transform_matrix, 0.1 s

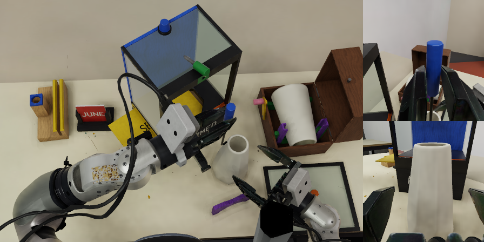R 274 -160 93, 68 73 2, 73 -68 0, 79. L 284 -93 283, 46 -89 1, -89 -46 0, 14. Camera -9 2 875, 44 -4 -90, -5 -100 1
right matrix: -0.014 0.735 0.678 0.274 -0.009 -0.679 0.735 -0.160 1.000 0.005 0.016 0.093; gripper: 0.079
left matrix: -0.010 -0.888 0.460 0.284 0.011 -0.460 -0.888 -0.093 1.000 -0.004 0.014 0.283; gripper: 0.014

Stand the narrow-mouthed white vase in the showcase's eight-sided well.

right matrix: 0.001 0.729 0.685 0.284 -0.003 -0.685 0.729 -0.148 1.000 -0.003 0.001 0.090; gripper: 0.080
left matrix: -0.012 -0.861 0.508 0.269 0.029 -0.508 -0.861 -0.073 0.999 0.004 0.031 0.285; gripper: 0.000
